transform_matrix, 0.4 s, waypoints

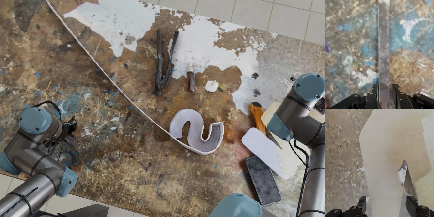R 707 -439 110, 26 -25 -93, -80 48 -36, 70. L 357 337 20, 0 0 -100, 82 -58 0, 27. Camera 286 -52 1174, 23 6 -97, 26 -96 0
right matrix: -0.535 -0.803 0.264 0.707 -0.842 0.479 -0.250 -0.439 0.074 -0.356 -0.932 0.110; gripper: 0.070
left matrix: 0.578 0.816 -0.001 0.357 0.816 -0.578 -0.001 0.337 -0.001 0.000 -1.000 0.020; gripper: 0.027

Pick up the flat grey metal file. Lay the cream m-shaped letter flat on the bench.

right matrix: -0.536 -0.802 0.263 0.708 -0.841 0.480 -0.250 -0.441 0.074 -0.355 -0.932 0.105
left matrix: 0.577 0.817 -0.002 0.356 0.817 -0.577 -0.001 0.337 -0.002 -0.001 -1.000 0.016; gripper: 0.028
